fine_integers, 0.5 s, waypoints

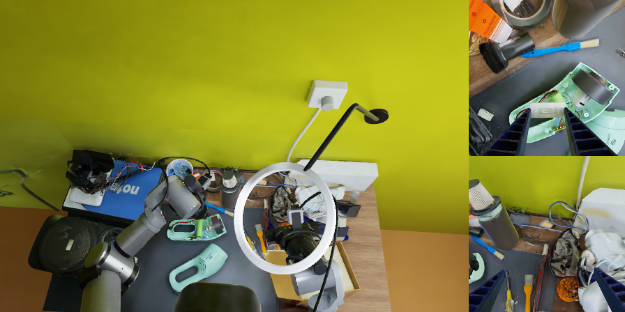R 427 -212 219, 78 21 -59, 25 -97 -2, 103. L 460 93 128, 21 -12 -97, -47 -89 1, 41. Camera 67 -38 1340, 46 1 -89, 6 -100 2
42672,-21159,21907,-26683,-3183,-13570,10340,45972,9324,12806,29666,-7306,3630,4138

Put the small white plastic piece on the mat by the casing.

37411,-21513,21379,-25342,-7096,-12113,10340,41426,-3012,11733,25800,-15218,3221,3384
